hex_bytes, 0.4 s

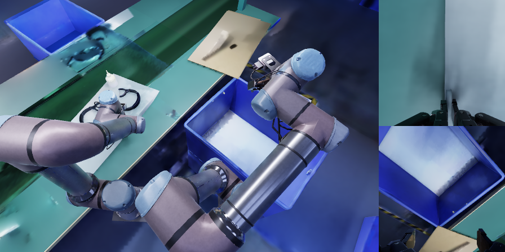R 288 630 524, 0 88 48, -100 -1 2, 88. L -370 1030 556, 0 100 0, -86 0 52, 9. Camera 1056, -1 87 49, 100 1 0

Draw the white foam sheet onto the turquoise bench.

8008008008008008000008157B87FB800802812FF9
